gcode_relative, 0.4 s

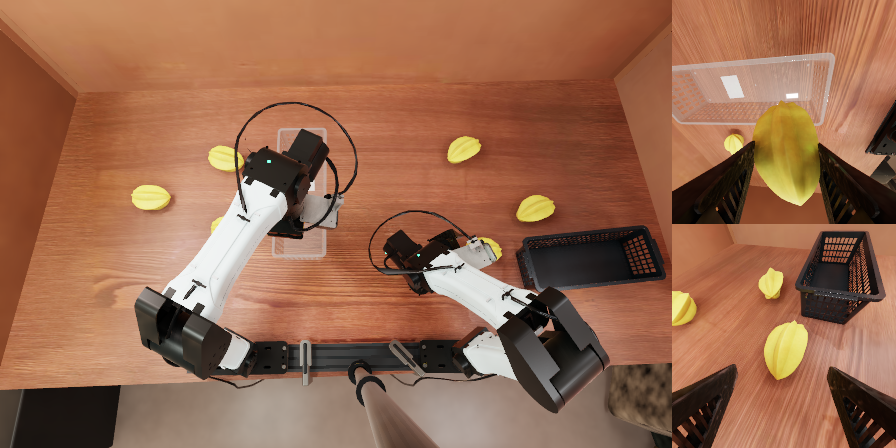R 217 -262 82, 38 -73 -57, -91 -40 -10, 91. L 280 134 188, 11 13 -99, -99 9 -10, 62. Camera 30 25 896, 31 1 -95, -1 -100 -2

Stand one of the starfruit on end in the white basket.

T1 G91 G1 X2.6 Y-6.1 Z-7.3 A-0.6 B1.0 C-0.7 S90.8
T2 G91 G1 X0.4 Y0.8 Z-11.6 A0.5 B1.0 C0.0 S54.8
